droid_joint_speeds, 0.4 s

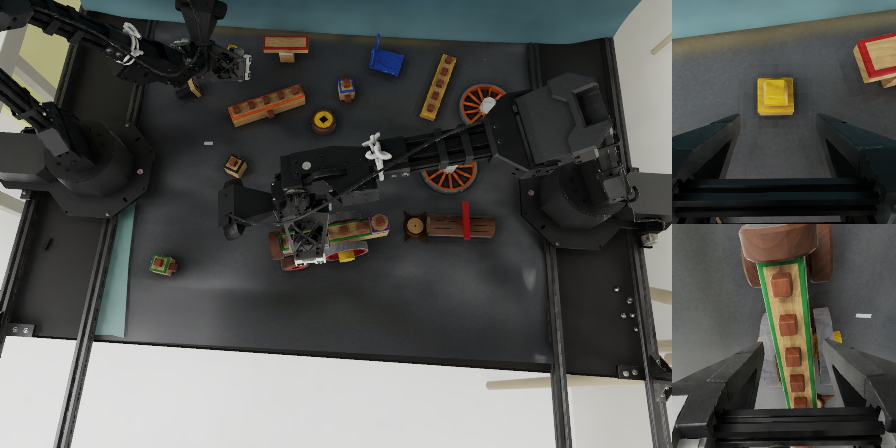R joints 12 36 -29 4 86 2, -124 33 118, -6 -6 -100, 98 17 -7, 43. L joints 31 2 57 -88 -33 48, 261 249 48, 70 -11 -71, -16 -99 0, 54. Camera -307 -14 811, 27 1 -96, 7 -100 1

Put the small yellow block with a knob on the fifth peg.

[0.00, 0.00, 0.00, 0.00, 0.00, 0.00, 0.34, 0.00, 0.00, 0.00, 0.01, 0.00, -0.01, 0.16]
